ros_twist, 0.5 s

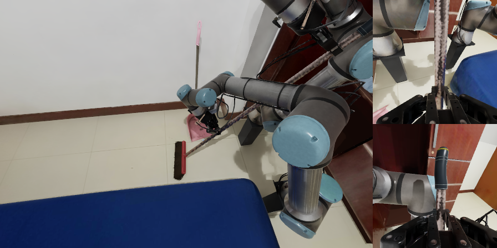R 52 -79 961, -79 37 -49, 35 93 14, 21. L 329 -111 469, -57 33 -75, 35 92 14, 21. Camera 564 330 1266, -7 -54 -84, -99 13 0

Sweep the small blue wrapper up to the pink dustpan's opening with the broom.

right_twist: {linear: {x: 0.023, y: -0.004, z: -0.024}, angular: {x: -0.01, y: -0.04, z: 0.03}}
right_gripper: {position: 0.000}
left_twist: {linear: {x: 0.047, y: -0.001, z: -0.010}, angular: {x: 0.00, y: -0.05, z: 0.02}}
left_gripper: {position: 0.000}
